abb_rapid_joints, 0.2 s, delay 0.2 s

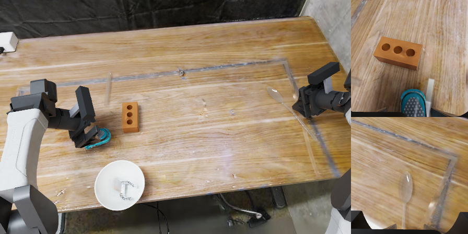R joints -31 139 120 -36 -36 -44, 532 -482 54, 70 26 -67, 40 -92 6, 44. L joints 5 146 137 -70 42 79, 528 210 48, 19 -65 -74, -97 -22 -6, 73. Camera 151 2 753, 49 -7 -87, -14 -99 0
T_ROB_R: MoveAbsJ [-30.8,138.8,120.0,-36.2,-35.8,-44.1], vmax, fine, tool0;
T_ROB_R: g_MoveTo 44.0;
T_ROB_L: MoveAbsJ [4.6,145.9,136.8,-70.3,41.5,78.9], vmax, fine, tool0;
T_ROB_L: g_MoveTo 72.8;

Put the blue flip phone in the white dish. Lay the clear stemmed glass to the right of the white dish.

T_ROB_R: MoveAbsJ [-30.0,141.3,120.7,-34.5,-34.0,-42.4], vmax, fine, tool0;
T_ROB_R: g_MoveTo 43.9;
T_ROB_L: MoveAbsJ [3.4,147.4,132.2,-67.2,41.3,77.7], vmax, fine, tool0;
T_ROB_L: g_MoveTo 73.6;
